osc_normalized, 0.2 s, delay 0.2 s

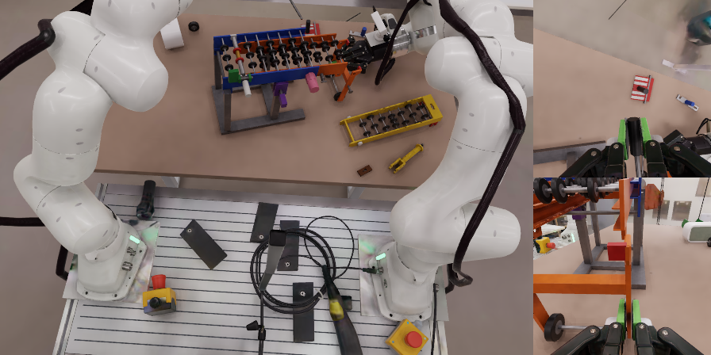R 554 -191 59, -32 94 -15, 95 33 1, 6. L 683 -15 226, 27 -27 -92, 40 -84 36, 14. Camera -258 -27 1010, 40 1 -92, 6 -100 1

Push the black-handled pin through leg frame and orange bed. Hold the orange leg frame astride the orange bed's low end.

[-0.001, 0.004, 0.002, 0.000, 0.000, 0.000, 0.99, 0.015, -0.172, -0.154, -0.017, -0.066, -0.058, 0.99]
